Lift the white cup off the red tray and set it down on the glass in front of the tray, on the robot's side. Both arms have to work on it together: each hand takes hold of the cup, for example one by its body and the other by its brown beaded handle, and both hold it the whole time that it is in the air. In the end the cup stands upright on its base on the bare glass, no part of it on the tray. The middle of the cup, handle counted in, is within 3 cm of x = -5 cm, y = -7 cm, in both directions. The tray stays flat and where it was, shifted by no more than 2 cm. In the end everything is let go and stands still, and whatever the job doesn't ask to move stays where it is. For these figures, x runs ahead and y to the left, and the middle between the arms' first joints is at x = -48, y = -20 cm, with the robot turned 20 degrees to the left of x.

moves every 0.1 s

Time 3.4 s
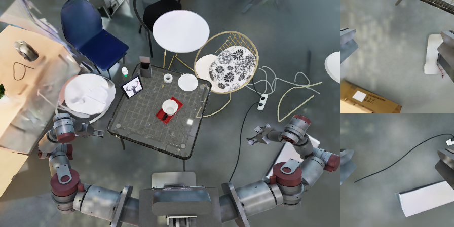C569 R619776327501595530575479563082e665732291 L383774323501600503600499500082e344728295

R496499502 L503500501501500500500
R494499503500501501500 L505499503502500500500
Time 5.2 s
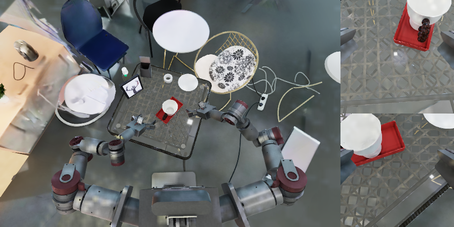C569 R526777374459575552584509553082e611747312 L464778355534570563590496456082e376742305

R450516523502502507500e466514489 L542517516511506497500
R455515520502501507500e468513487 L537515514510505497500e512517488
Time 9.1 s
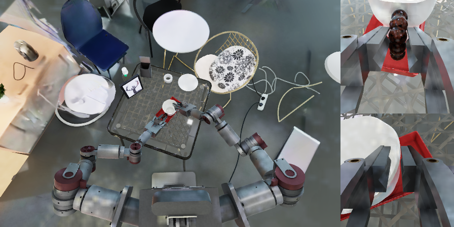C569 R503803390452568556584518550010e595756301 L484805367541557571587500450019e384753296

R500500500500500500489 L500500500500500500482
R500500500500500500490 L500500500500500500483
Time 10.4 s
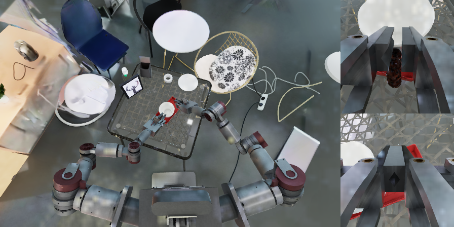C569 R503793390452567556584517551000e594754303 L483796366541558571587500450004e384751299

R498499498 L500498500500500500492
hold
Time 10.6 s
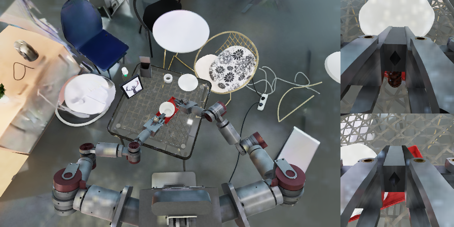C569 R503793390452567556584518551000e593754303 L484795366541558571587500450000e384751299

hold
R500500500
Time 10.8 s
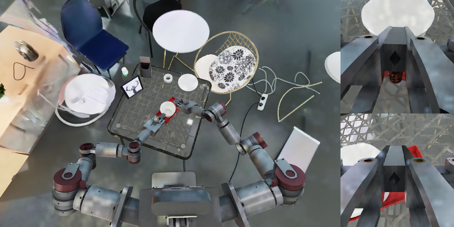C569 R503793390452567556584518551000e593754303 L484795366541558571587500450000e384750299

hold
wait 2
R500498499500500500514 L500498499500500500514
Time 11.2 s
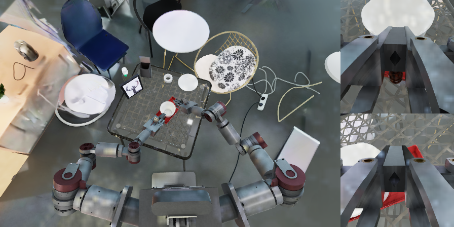C569 R503793390452567556584518551001e593754303 L483795366541558571587501450001e384750299

R500496499500500500510 L499496498500500500510
R497490494500499500529 L497490495500500500530
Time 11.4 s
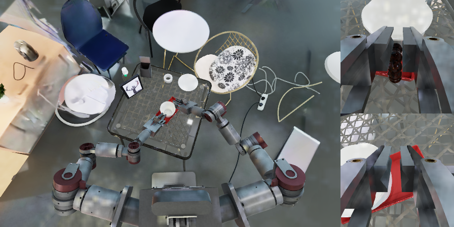C569 R502792389452567556584518551013e593754303 L483794365541558571586500450014e383750299

R495486489500499499521 L494485491500500500521
R494484485500498499535 L492483487500500499534
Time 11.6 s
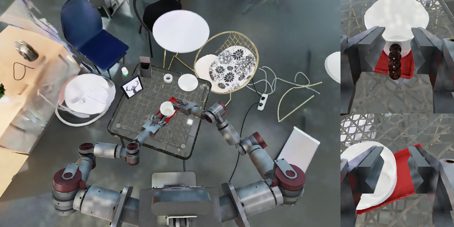C569 R502790386452568555584517552032e593754303 L482790363541558571586500450033e383750299

R492483482501498500524 L490484485500500499523
R493486482501498500535e493503494 L490488485500500500535
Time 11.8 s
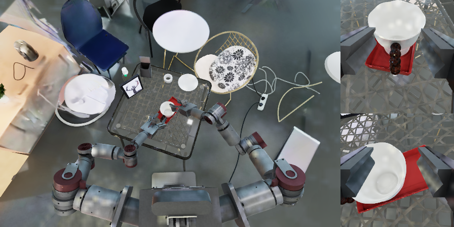C569 R500786383451567555583517553053e592754302 L480787360542557571586500449053e381750299

R493488483500498500523 L490490485500499500524
R494492487499499500525 L493493489500499500525
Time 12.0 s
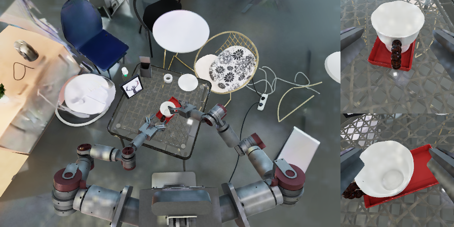C569 R499784379450568555582517554071e591754301 L479785357541557571587500450072e380751298

R496495491500499500513 L496496493500500500513
R498497496500499500508 L498498497500500500508
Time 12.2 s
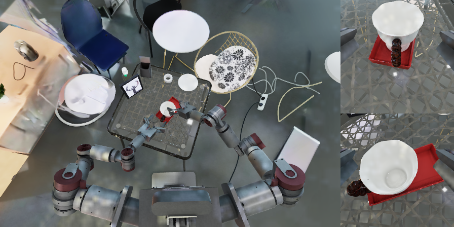C569 R498783378450567554582517554080e590754301 L478784356541557571587500450081e380751298

hold
hold
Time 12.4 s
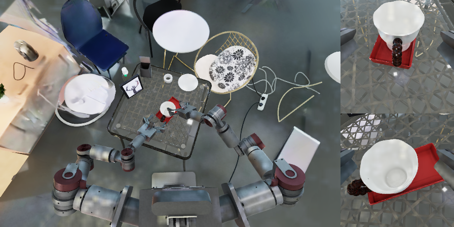C569 R498783378450568554582517555081e590754301 L478784356541557571587500450082e380751298

hold
hold
R500503502500500500491 L501504501500500500492
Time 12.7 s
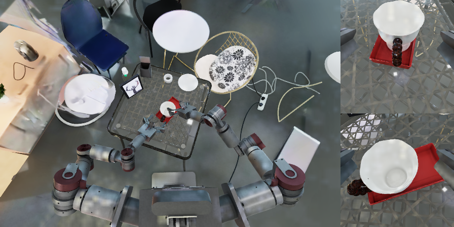C569 R499783378450568554582517554080e590754301 L478784356541557571587500450081e380751297

R501507504500500500491 L501507502500500500492
R502513508500500500483 L501514504500500500486
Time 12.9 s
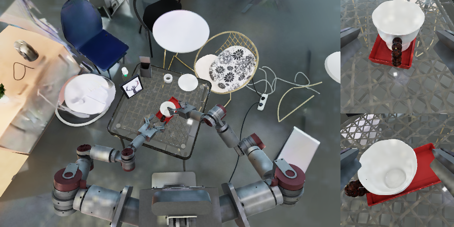C569 R498785379450568554582517554072e591755301 L478786357541557571587500450074e380751297

R503517510500501500488 L502518505500500500490
R503521511500501500483 L503522506500500500486
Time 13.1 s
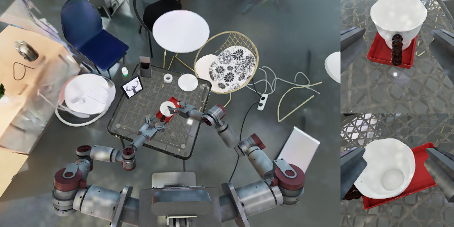C569 R498788381450567554582518554061e591755300 L479790358541557571587500450066e379752296

R503523512500500500489 L503524507500500500491
R502521510500500500484 L502523507500500500487
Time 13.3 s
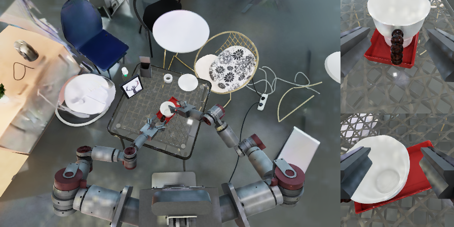C569 R499793384450567555582518554052e592756300 L479795360541557571587499450058e379753295

R500519508500500500489 L502520506500500500491
R499517506500500500484 L502517504500500501486
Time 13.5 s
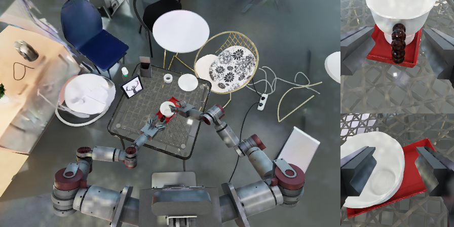C569 R499796386450567555583517554042e592756300 L479799361541557571587500451050e379753295

R498514504500500500489 L502514504500500501491
R498512503500500500494 L503512503500500500494
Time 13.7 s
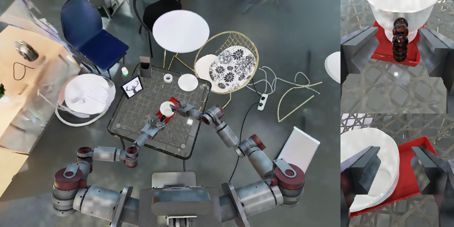C569 R499799387451567555583517553034e592756299 L480801362540557572587500451044e380753294

R498511503 L502511503
R498508502 L502508502
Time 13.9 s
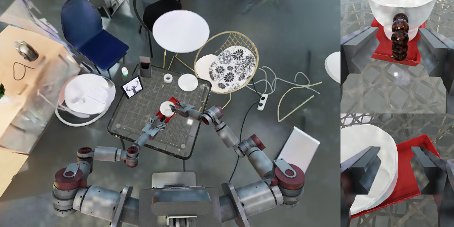C569 R499801388451567555583517553034e591756299 L480803362540557572587500451043e380754294

R498505501 L501505501
R499502500 L500503501
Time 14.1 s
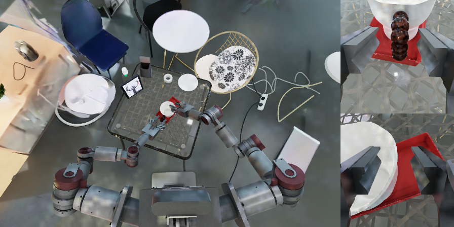C569 R499802388451567555583517553034e591756299 L480804363540557571587500451043e380754294

L500501500
hold
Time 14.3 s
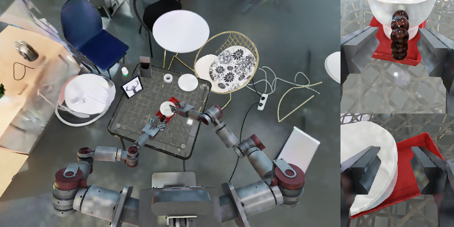C569 R499802388451567555583517553034e591756299 L480804363541557571587500451043e380754294

hold
R499501500500500500487 L501501500500500500487
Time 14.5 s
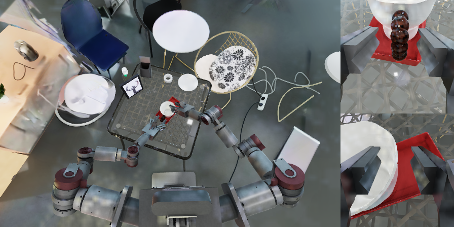C569 R499802388451567555583517553032e591756299 L480804363541557571587500451041e380754294

R499501499500500500487 L501501499500500500487
R498499499500500500470 L501500499500500500462
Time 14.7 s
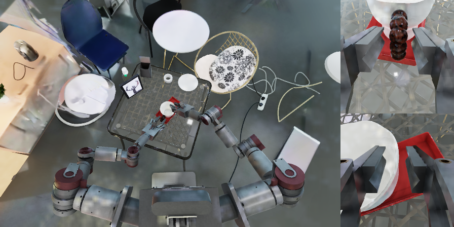C569 R498802387450567555583517553017e591756299 L481804362541557571587500450025e380754294

R499500500500500500477 L500500500500500500469
R500500500500500500489 L500499500500500500482
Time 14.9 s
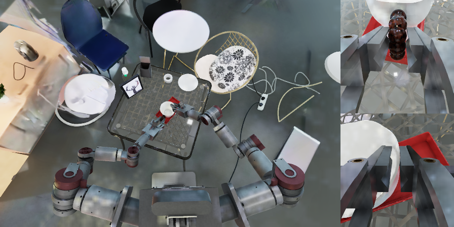C569 R498803387450567555583517553008e591756299 L481804362541557571587500450018e381754294

R500500500500500500492 L500500500500500500483
R500500500500500500492 L500500500500500500483
R500500500500500500492
R500497500 L500497500
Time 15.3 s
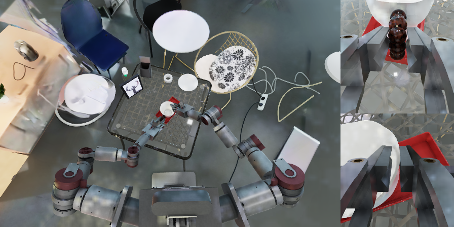C569 R498803387450567555583517553008e591756299 L481804362541557571587500451018e381754294

R500494500 L500494500
R500489500 L500489500
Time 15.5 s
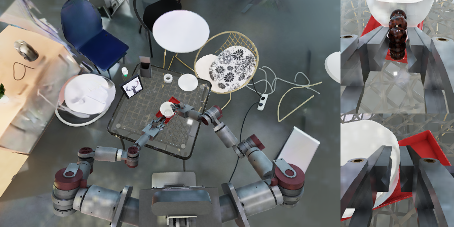C569 R498802386451568554583517553008e591756299 L481804362541558571587500450018e381754294

R500484501 L500484501
R499482501 L501482501
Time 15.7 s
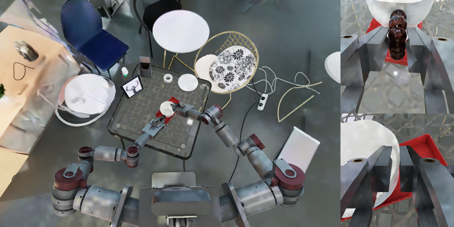C569 R498799386451568554583517553008e591755300 L481800361541558571587500450018e381753295

R499481501 L501482501
R500486501 L501486501
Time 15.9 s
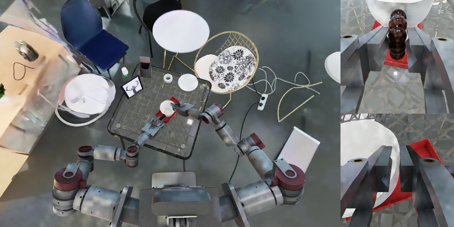C569 R498796387451568554583517553008e590755301 L481797362541558571587500450018e381752296

R500490501 L500489501
R500495500 L500495500
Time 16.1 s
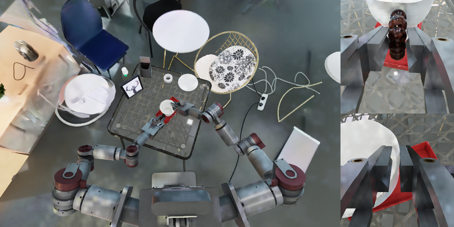C569 R498794387451568554583517554008e590754301 L481796362540558571587500450018e381752297

R499498500e496501497
Re496501497
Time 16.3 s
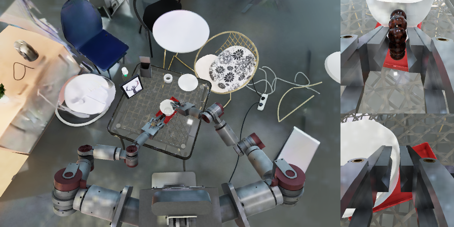C569 R498794387451568554583517554008e590754301 L481795362541558571587500450018e381752297

hold
hold
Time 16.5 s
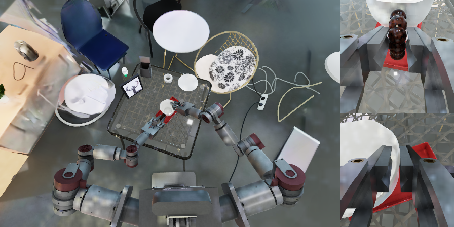C569 R498794387451568554583517554008e590754301 L481795362541558571587500450018e381752297

hold
R503499497 L503499497
R507499494 L505500495500501500490
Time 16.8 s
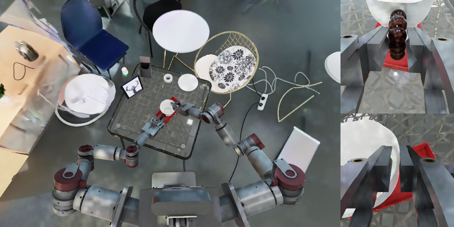C569 R499793386451568555583517554008e590755300 L482795361541557571587500450018e382752297

R513500487500502500492 L511500488500502500490
R518501481500503500492 L516500483500503500490
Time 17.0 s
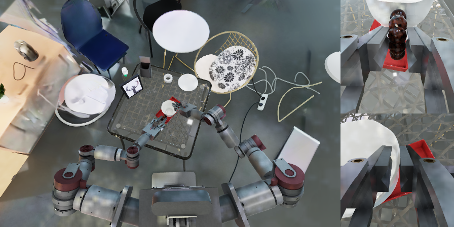C569 R502793383452567556584517552008e593757298 L484794359542557570586500449018e383752296

R523502477500504500492 L520501479500504500490
R527503474500504499492 L523501477500504500490
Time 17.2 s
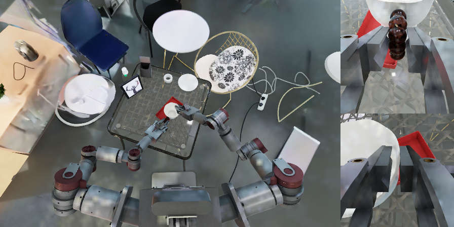C569 R507793379453567557585516550008e596760295 L488795355544557569584500446018e386753296

R527507473500504499492 L523504476500504500490
R526511474500504500492 L523508477500504500490
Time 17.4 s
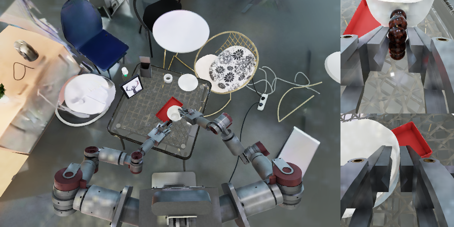C569 R513794373455567559587516547008e600763291 L493796350546557568583500444018e389755295

R522514478 L519512481500503500490
R518516482499502500492 L515513484500503499490
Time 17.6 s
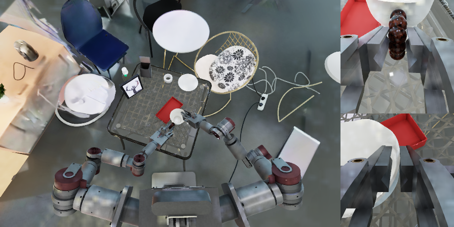C569 R517797369456567559587516546008e604766286 L497799346547557567581500442018e391756294

R510516489 L509514490
R505515495 L504514496
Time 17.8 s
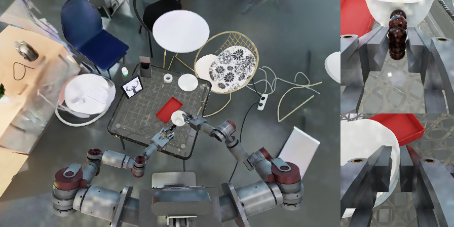C569 R519800368457568559588517545008e605767284 L498801344549557566581500441018e392757292

R502512498 L501512499
R501510499 L500509499
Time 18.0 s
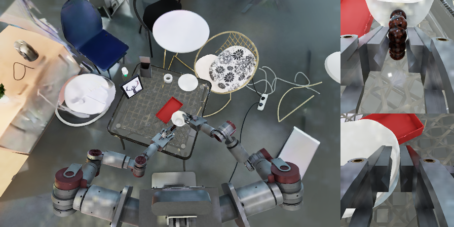C569 R519802368457568560588517545008e606768283 L499803345549557567581500441018e392757292

R500507500 L500507499
R500505500 L500505500
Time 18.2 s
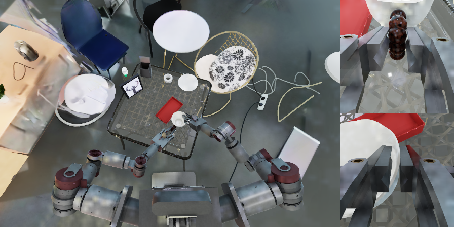C569 R519803368456568559588517545008e606768282 L499805345549557567581500441018e392757291

R500503500 L500503500
R501502500 L500502500
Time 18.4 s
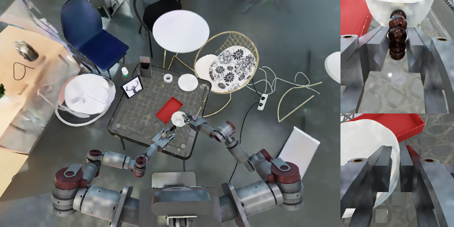C569 R519803368456567560588517545008e607768282 L499805345548557567581500441018e392758291

hold
hold
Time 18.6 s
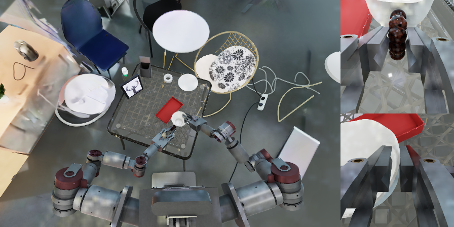C569 R519803368456567560588517545008e607768282 L499805345549556567581500441018e392758291

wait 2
R499501499500501500530 L500501500500500500529
R500501499500501500530 L500501500500500500529
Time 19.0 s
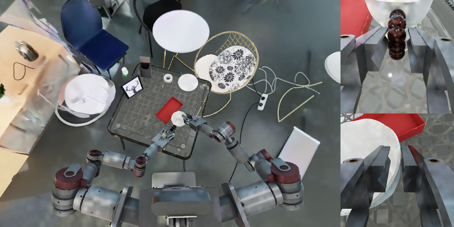C569 R518803368456567560588518544021e607768282 L499805345548556567581500441030e392758291

R500500499500500500525 L500500500500500500524
R500499501500500500507 L500499500500500500507
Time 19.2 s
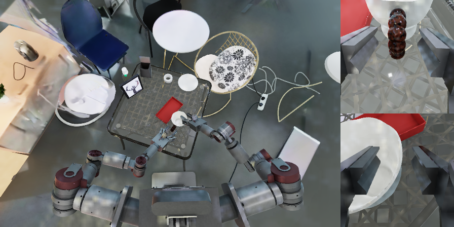C569 R518803367456567560588518544036e607768282 L499805345548556567581500441045e392758291

hold
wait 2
R501495499 L499495499
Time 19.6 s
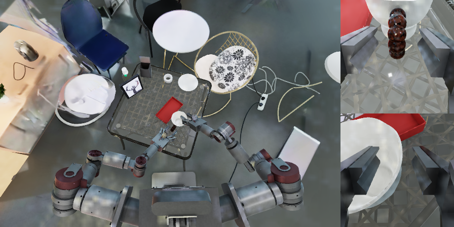C569 R518803367456567560588518544037e606768282 L499805344548557567581500441045e392758291

R501490497 L498490498
R503480493 L495479494
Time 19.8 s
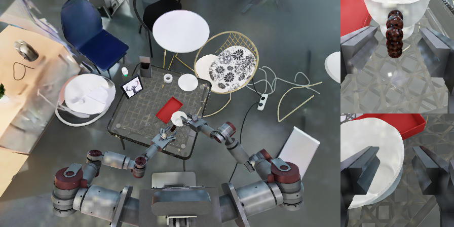C569 R519801366456568559588517545037e606768282 L498803343549557566581500441045e391758291

R505470489 L493471491
R507466486 L491467487
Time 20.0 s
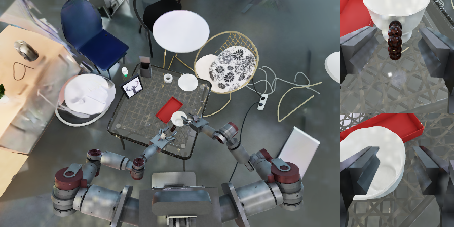C569 R520795363457568559588517545037e606768283 L497796341549557566581500441045e391757292

R508466484 L489467485
R508472485 L489472486
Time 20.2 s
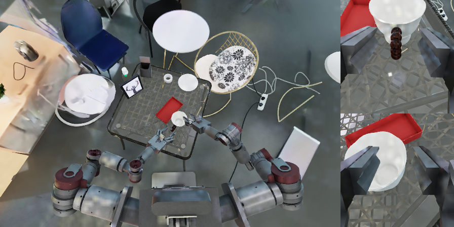C569 R522788360457568560588517545037e605767284 L494790338549557566581500441045e391757292

R507477486 L490477487
R505484489 L493484491
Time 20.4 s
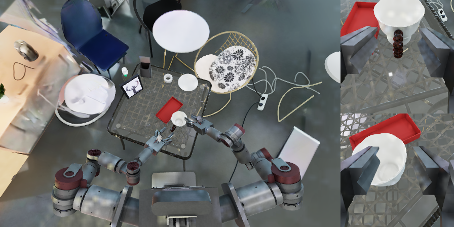C569 R524784357457568560588517545037e605767285 L492786335548557567581500441045e391757292

R503488493 L495489494
R501494497 L498494497
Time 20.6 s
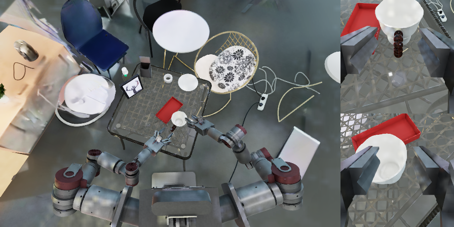C569 R524782356457568560588517545037e605766285 L491784334548557567581500441045e391757292

R499498499
hold
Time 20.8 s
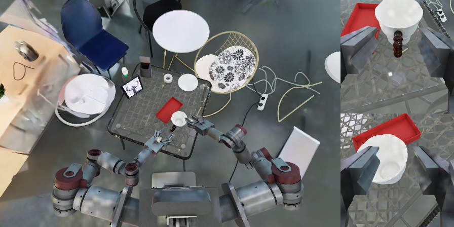C569 R524782356457568560588517545037e604766285 L491784334548557567581500441045e392757292

hold
hold
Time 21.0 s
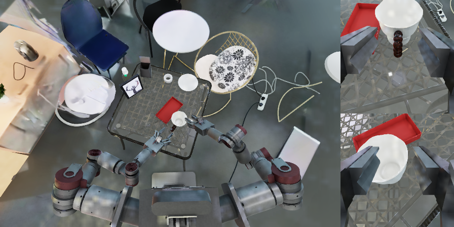C569 R524782356457568560588517545037e604766285 L491784334548557567581500441045e392757292

hold
hold
